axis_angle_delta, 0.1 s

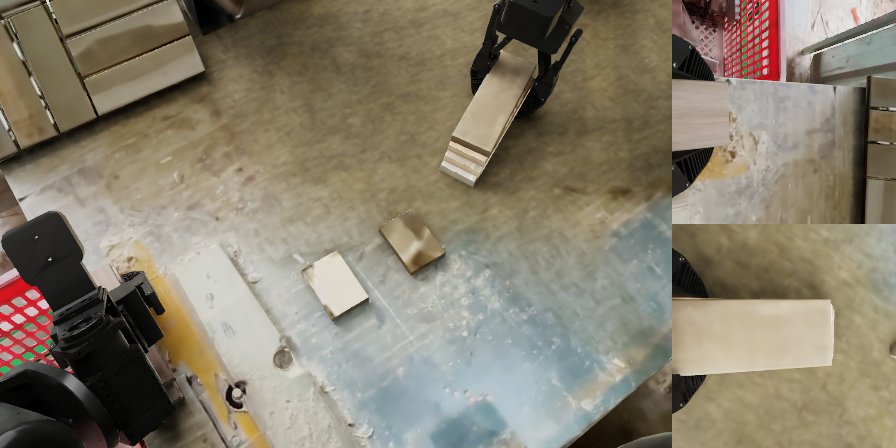R 502 -380 13, -16 28 -95, 86 51 0, 47. L 486 152 15, 64 5 -77, 7 -100 -1, 47. Camera 158 46 670, 40 -21 -89, -47 -88 0

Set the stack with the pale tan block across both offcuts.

right position: 0.0 0.0 0.0; gripper: 4.0
left position: 0.0 0.0 0.0; rotation: 0.35 -0.08 0.93 0.1; gripper: 4.1
